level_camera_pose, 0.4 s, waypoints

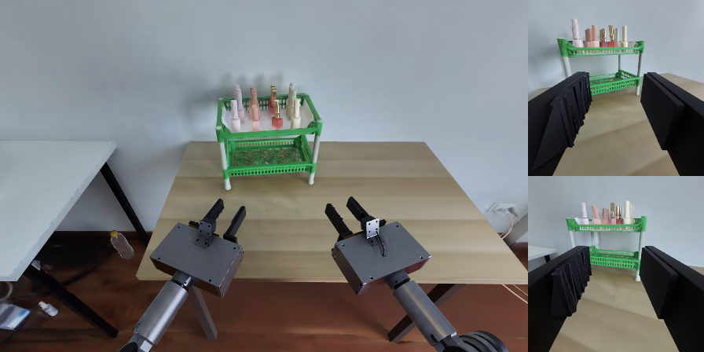R 167 420 357, -35 0 94, 94 0 35, 45. L -76 424 355, 39 1 92, 92 -1 -39, 45. Base. Head 0 42. Camera 613, 0 67 74, 100 0 0
R542605339465500594594500535045 L481606339539501592592499461045 B500500500 E500500

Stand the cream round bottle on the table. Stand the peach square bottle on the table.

R542605339465500594594501535044 L481606339538501592592499462044 B517491509 E500498
